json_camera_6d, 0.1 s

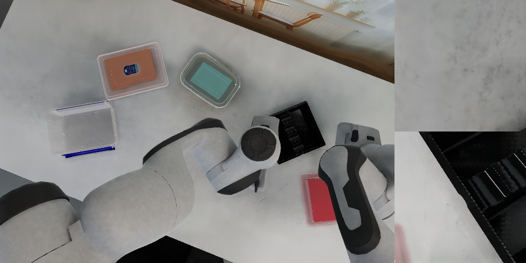R 377 78 888, -25 3 97, 16 -98 7, 22. L 189 66 888, 24 15 96, 17 -98 11, 24. Camera 973, 0 -9 -100
{"right": {"position": [0.377, 0.078, 0.888], "rotation": [-0.956, -0.173, -0.237, 0.162, -0.984, 0.068], "gripper": 0.022}, "left": {"position": [0.189, 0.066, 0.888], "rotation": [-0.957, -0.134, 0.259, 0.166, -0.980, 0.109], "gripper": 0.024}}

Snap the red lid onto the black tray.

{"right": {"position": [0.415, 0.104, 0.876], "rotation": [-0.969, -0.103, -0.226, 0.086, -0.993, 0.084], "gripper": 0.023}, "left": {"position": [0.198, 0.085, 0.880], "rotation": [-0.966, -0.065, 0.250, 0.090, -0.992, 0.091], "gripper": 0.024}}
